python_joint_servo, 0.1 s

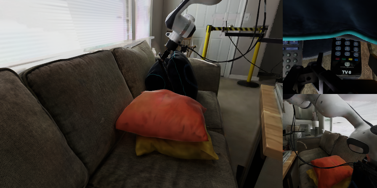R joints -21 53 -2 -83 48 147 -77, 741 -250 313, 43 23 -87, -33 94 8, 79. Camera 217 790 570, 51 -77 -40, -83 -55 1
arm.servo_j([-0.359, 0.926, -0.036, -1.447, 0.832, 2.572, -1.347])
arm.gripper.move(0.079)

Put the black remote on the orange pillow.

arm.servo_j([-0.354, 0.933, -0.042, -1.435, 0.829, 2.563, -1.312])
arm.gripper.move(0.075)
